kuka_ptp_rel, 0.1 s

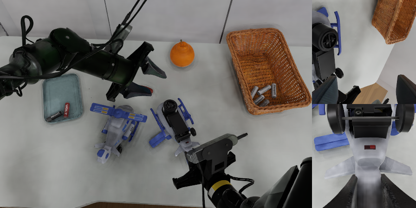R joints 58 114 -16 28 -58 5, 251 -75 71, 70 42 -57, 49 -87 -4, 16. L joints -18 105 -75 -58 52 -10, 367 32 225, 13 -76 -63, 40 -55 74, 54. Camera 16 0 761, 48 4 -88, 7 -100 0

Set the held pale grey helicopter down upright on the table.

R: PTP_REL {A1 -1.67, A2 -2.72, A3 1.41, A4 -0.51, A5 1.64, A6 4.88}
R: GRIP(0.3)
L: PTP_REL {A1 0.94, A2 1.05, A3 1.81, A4 -5.20, A5 1.19, A6 5.34}
L: GRIP(66.1)
